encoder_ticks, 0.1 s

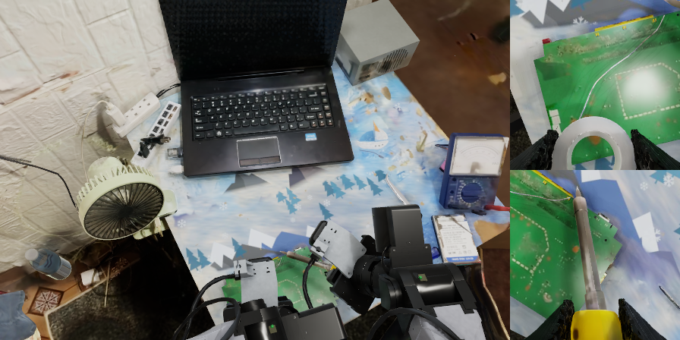R joints 7 63 40 -47 -17 -47, 220 -150 91, 28 33 -90, 83 -55 5, 30. L joints -72 92 61 -56 -22 -80, 149 -19 76, 36 6 -93, 15 -99 -1, 47. Camera 59 -18 815, 43 1 -90, 3 -100 0
2133,2768,2504,1510,1849,1511,30,1230,3096,2742,1416,1802,1137,47

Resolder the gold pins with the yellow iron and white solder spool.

2134,2769,2484,1510,1848,1512,0,1229,3115,2742,1412,1802,1135,2
